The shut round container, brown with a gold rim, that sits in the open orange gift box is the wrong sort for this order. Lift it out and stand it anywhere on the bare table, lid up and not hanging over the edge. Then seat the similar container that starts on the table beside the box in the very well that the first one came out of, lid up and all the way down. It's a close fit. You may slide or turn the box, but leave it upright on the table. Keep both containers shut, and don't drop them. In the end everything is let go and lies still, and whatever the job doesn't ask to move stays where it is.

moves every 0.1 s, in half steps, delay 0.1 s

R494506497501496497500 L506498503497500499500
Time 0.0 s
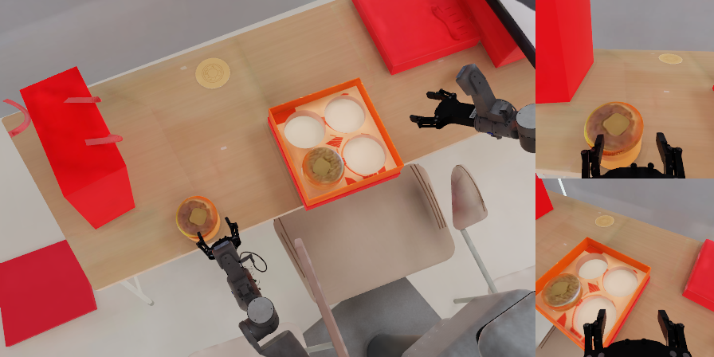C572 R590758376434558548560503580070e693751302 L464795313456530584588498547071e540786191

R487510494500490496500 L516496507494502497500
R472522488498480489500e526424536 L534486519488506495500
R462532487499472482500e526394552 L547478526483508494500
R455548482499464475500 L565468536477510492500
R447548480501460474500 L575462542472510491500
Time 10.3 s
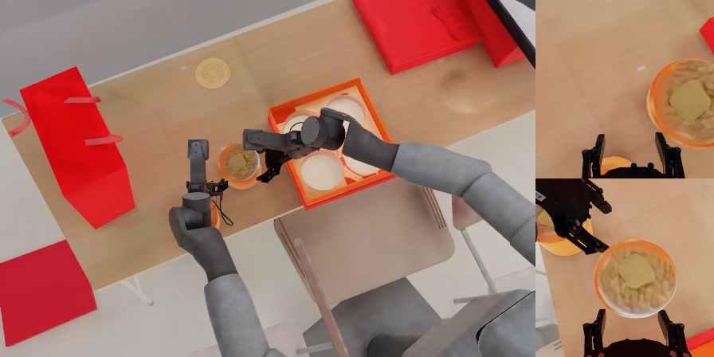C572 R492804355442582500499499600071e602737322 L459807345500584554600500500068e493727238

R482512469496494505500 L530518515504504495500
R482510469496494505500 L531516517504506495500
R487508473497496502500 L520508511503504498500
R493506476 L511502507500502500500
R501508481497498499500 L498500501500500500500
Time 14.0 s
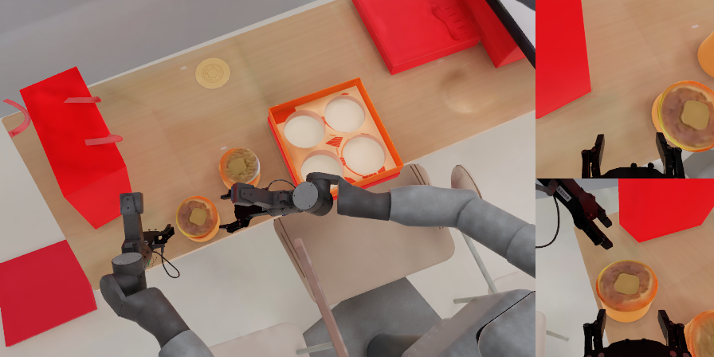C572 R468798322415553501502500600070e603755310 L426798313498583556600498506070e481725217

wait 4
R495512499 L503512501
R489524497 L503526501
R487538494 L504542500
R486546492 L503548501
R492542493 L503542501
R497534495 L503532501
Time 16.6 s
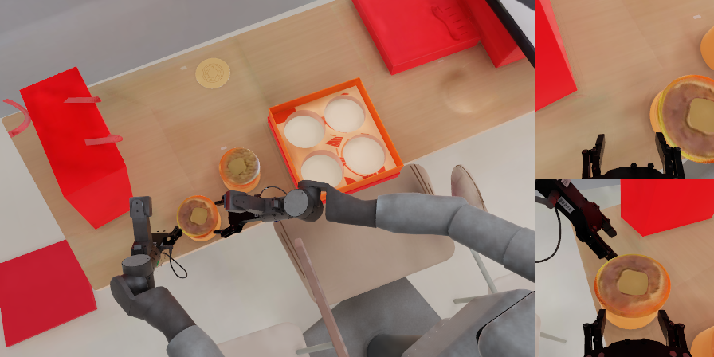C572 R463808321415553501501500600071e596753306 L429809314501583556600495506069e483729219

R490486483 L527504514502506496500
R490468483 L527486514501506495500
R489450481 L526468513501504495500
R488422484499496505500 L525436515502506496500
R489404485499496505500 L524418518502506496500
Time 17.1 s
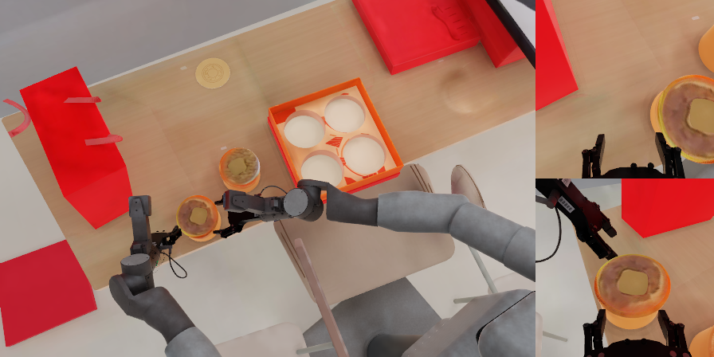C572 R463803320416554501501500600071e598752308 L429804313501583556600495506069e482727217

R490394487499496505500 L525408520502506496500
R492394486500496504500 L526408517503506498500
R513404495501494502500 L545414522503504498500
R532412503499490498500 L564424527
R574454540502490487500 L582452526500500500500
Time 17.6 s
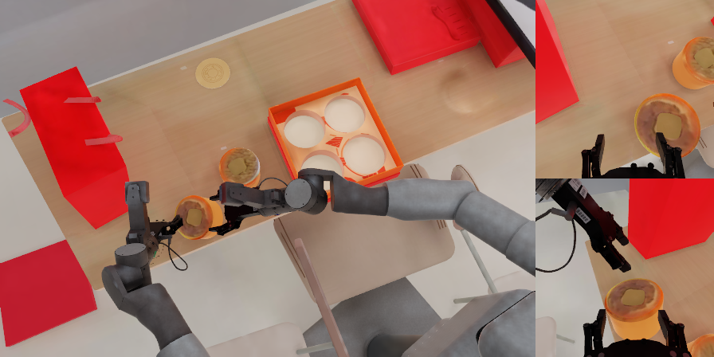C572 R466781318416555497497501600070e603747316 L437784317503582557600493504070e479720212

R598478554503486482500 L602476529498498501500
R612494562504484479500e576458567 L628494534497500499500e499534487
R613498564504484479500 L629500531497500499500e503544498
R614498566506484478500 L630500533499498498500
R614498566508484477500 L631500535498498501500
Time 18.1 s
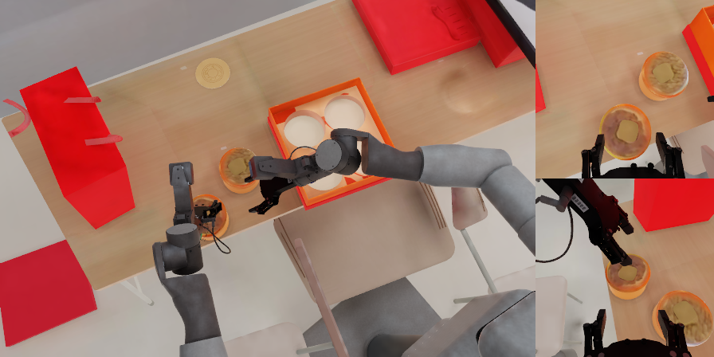C572 R493779330429569485481502598070e619738330 L464780325499584555599495510070e480724210

R615498563509484476500 L633500534497500499500
R615498563509486476500 L632502532497500499500e515520542
R614498566508486477500 L628500534498500501500e515506549
R613500564509484479500 L623500533496500505500
R613500564510486478500 L624500534497498502500
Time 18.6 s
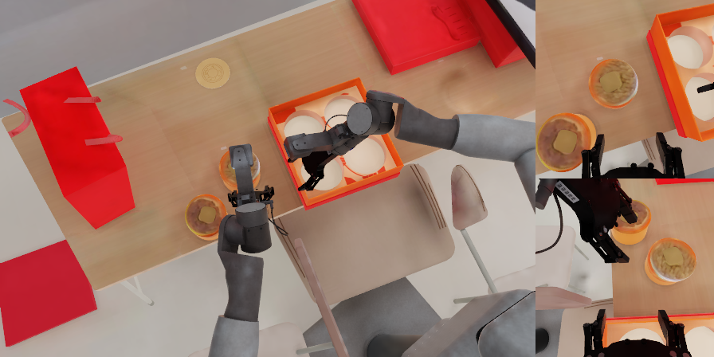C572 R521780343447583479466502594070e634725337 L495781333497585552599496513070e484730220

R613500564510486478500 L624500534497498502500
R598496554510488481500 L607500528e526486561
R584498549507490484500 L591498526498500501500e524480553
R555498531506494490500 L556498516
R536498523504498495500 L537500511
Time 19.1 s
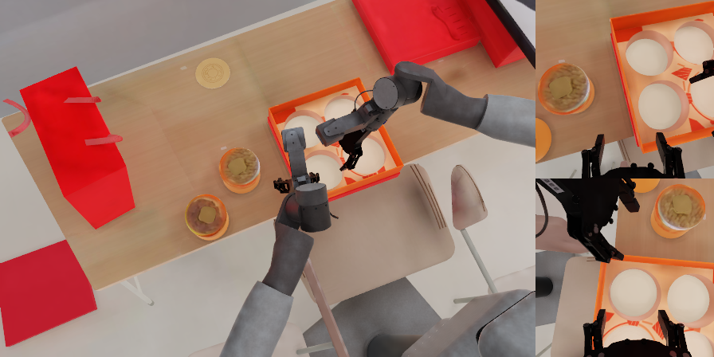C572 R543780355463591481456501590070e643716339 L519780340496586551599496515070e490730233

R518498508 L514500504
R508498507 L504500500
R504500502
hold
hold
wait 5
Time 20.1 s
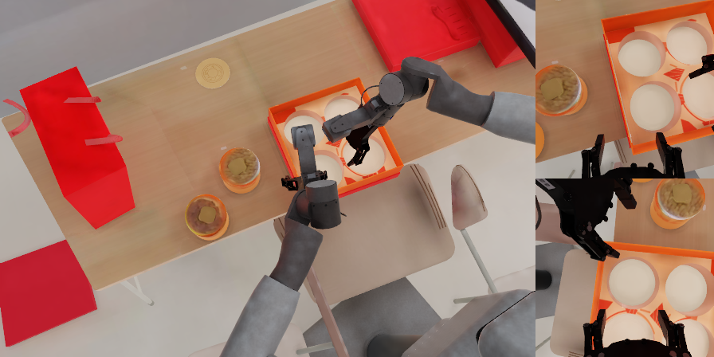C572 R546780356464591481456501590070e644716339 L521780340495586551599496516070e490729234

R488500495500502500500 L485502495
R475502489499504503500 L469504490
R443506473496508509500 L429508477
R420512461495512515500 L402510467
R399516450493514516500 L376510458
R392518445491514517500 L373512456500496500500
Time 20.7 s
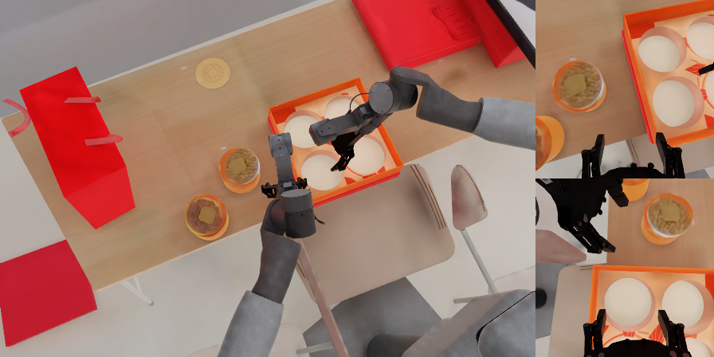C572 R531781351454587484465499594070e638721338 L503782334496586551599497514070e485729225

R389522440492514518500 L367516454e472482431
R391526440492516518500 L370520455501496497500e476476438
R392530438492516518500 L365524454
R392532438492514518500 L365528454
R396536436492514518500 L370534455498498497500
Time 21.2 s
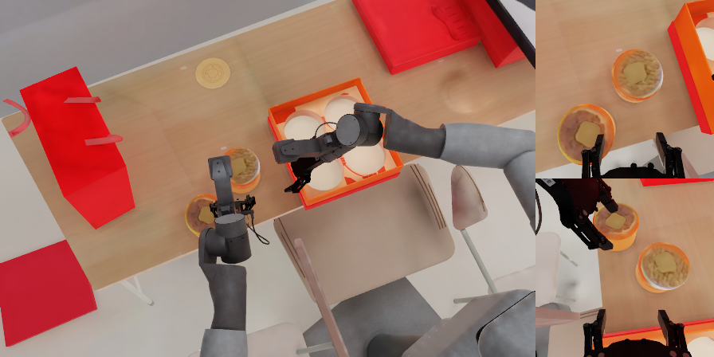C572 R503786339437577489479498598070e624734332 L471787324496585552599496515070e480725211

R396538436494516517500 L368536456
R402542434494514517500 L367538454501496497500
R405540435494514517500e436560438 L372538459
R423536447494512513500e446548443 L390536462499498498500
R437530451493510511500 L409530470
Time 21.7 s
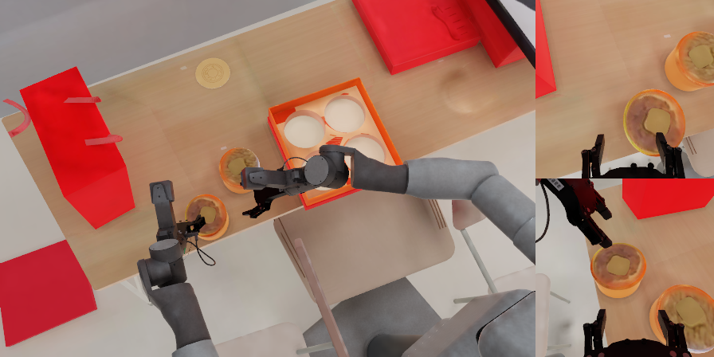C572 R479795326425566496493498600070e610746322 L441796315498585553599493515070e479723209

R458520471495508507500 L438520481499498498500
R474514478498504504500 L460512486
R488506491 L484506496
R496502493 L495502499
hold
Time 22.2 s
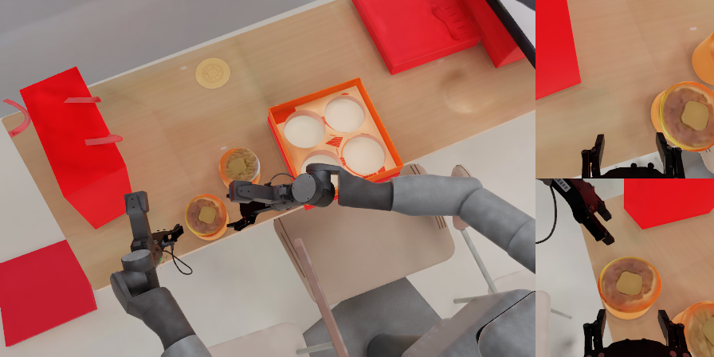C572 R473797323423563498497499600070e604750315 L432799312498585553598492516070e480723213

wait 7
R496514500 L501514502
R493528500 L504528502
R495544499 L507544500
R495552499 L505550501
R497546499 L504544500
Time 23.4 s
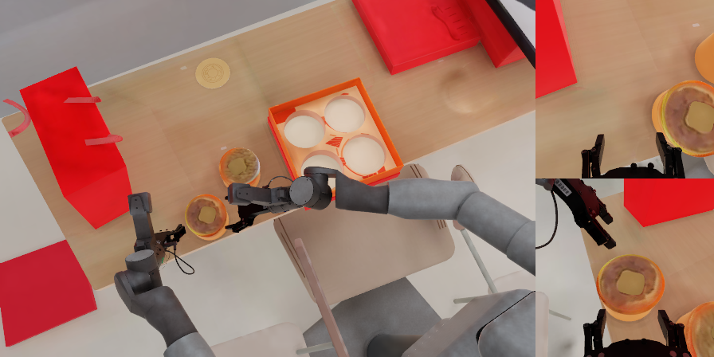C572 R471804322422563498497500600070e602751313 L433805313499585553598492515070e481726214

R500536500 L503536498
R495518499 L508520502502500499500
R488506495500498500500 L516510507
R486494487499496503500 L526502513502504496500
R488488486499496503500 L532500516503506494500
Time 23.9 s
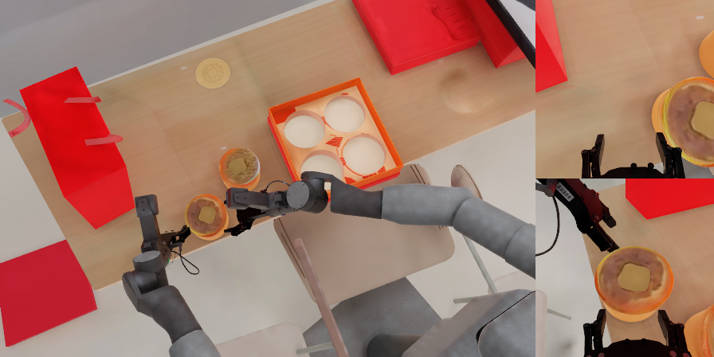C572 R469809322422563497496500600070e599751310 L435810314499585553599492515070e481728215

R489486485 L530500515502504492500
R486484480498496504500 L531500517502504492500
R488484479498496504500 L529500518501504495500
R488486479499496505500e495490503 L528500516502504496500
R488486479499496505500e496490505 L528500516502504496500
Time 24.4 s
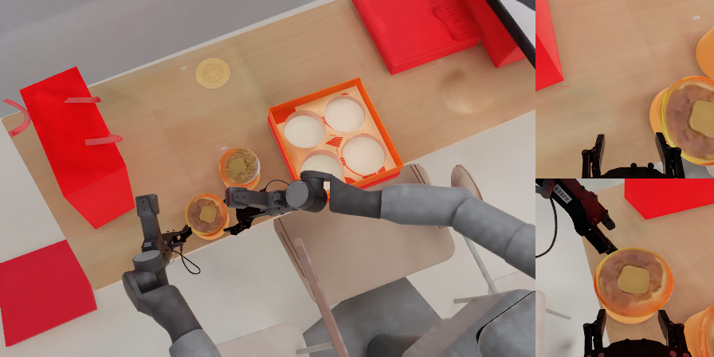C572 R469809322422563498497501600071e599751310 L435810314500585553598491515069e482728216

R489486481499494503500 L530500515503506494500
R491486480499494503500 L530500515503506494500
R490486478498494504500 L528500516501504495500
R490486478498496504500 L526498517502504496500
R490486478498496504500 L526498517502504496500
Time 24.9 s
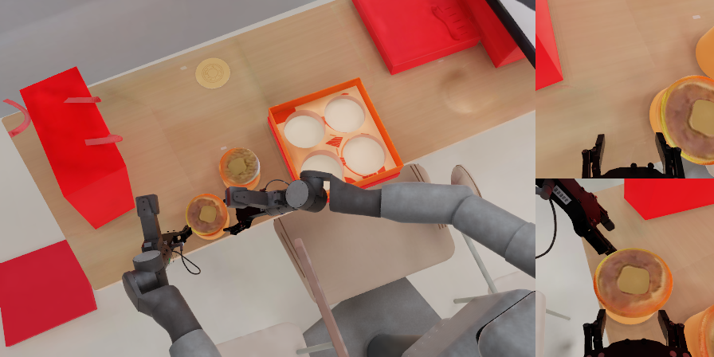C572 R469809322422563497497500600071e599750311 L435810313500585553598490515069e482728216

R490486478498496504500 L528498516504504495500
R490486478498494504500 L528498516504506495500
R490486478498494504500 L528498516503506494500
R488486479498496504500 L526498517501504495500
R488486479498496504500 L527498519502504496500
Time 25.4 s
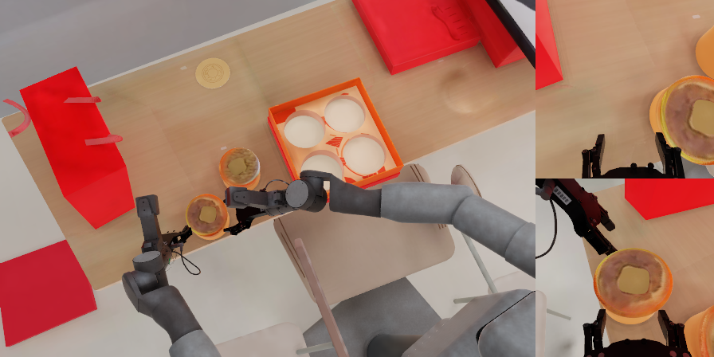C572 R469809322422563497497500600071e599750311 L436810313501585553598490515069e481728215

R488486479498496504500 L527498519502504496500
R488486479498496504500 L528498516504504495500
R490486478498496504500 L528498516504504495500
R489486477499494505500 L528498516501506495500
R489486477499494505500 L526498517501506495500
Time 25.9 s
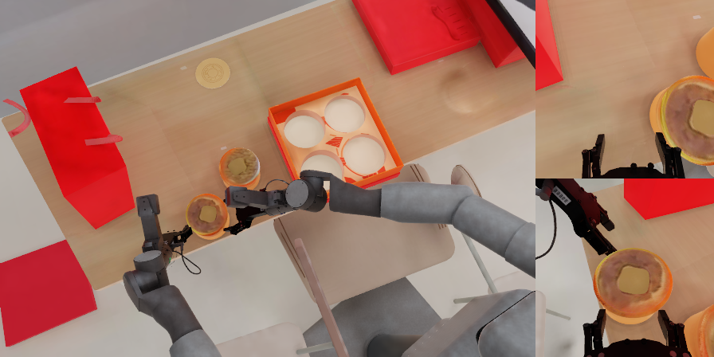C572 R469809322422563497497500600071e599750311 L436810313500585553598490515069e481728215

R488486479498496504500 L526498517502504496500
R490486478 L528498516504504495500
R490486478498496504500 L528498516503504494500
R489486477498494504500 L528498516503504494500
R490486478498494504500 L526498517504504495500
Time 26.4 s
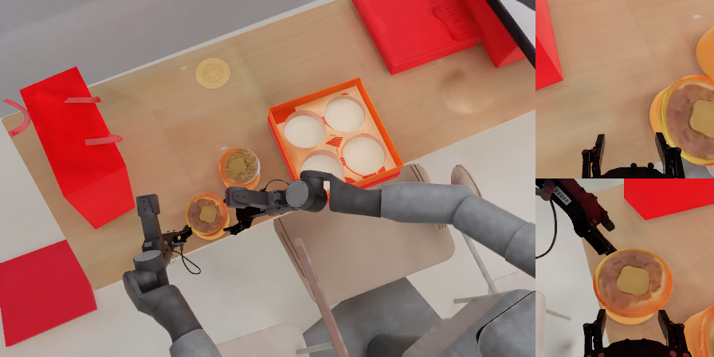C572 R469809322422563497497500600071e599750311 L436810313500585553598490515069e482728216

R488486479498496504500 L526498517502504496500
R488486479 L528498516502504496500
R488486479499496503500 L528496516504504495500
R490486478498496504500 L528496516503506494500
R489486477499496505500 L526498517503506494500
